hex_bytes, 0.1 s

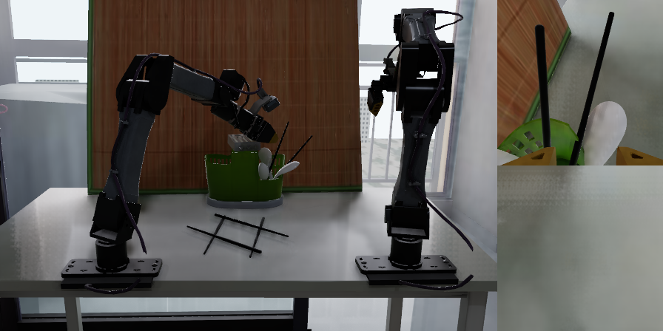R 371 187 1228, -3 90 44, 100 2 2, 93. L 65 277 1353, 81 53 27, 29 4 -96, 27. Camera 483, 0 26 97, 100 0 0

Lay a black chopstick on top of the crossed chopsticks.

8008008008008008000008088017FD800800800B2B
